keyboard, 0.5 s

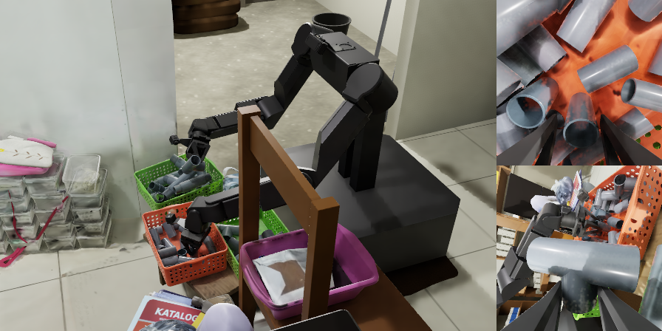R -177 1094 1614, 8 24 -97, -38 90 19, 36. L -176 1232 1327, -14 99 5, 34 0 94, 45. Camera 1279, 0 56 83, 100 0 0

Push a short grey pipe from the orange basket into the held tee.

R> f1 x36 L> x45
